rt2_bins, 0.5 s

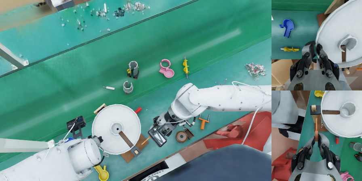R 230 -93 178, -17 63 -76, 97 25 0, 9. L 320 159 151, 25 -2 -97, 3 -100 3, 4. Camera 216 4 910, 29 -14 -95, -44 -90 0

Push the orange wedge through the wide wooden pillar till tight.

0 123 136 120 129 127 132 255 128 128 128 128 128 128 255
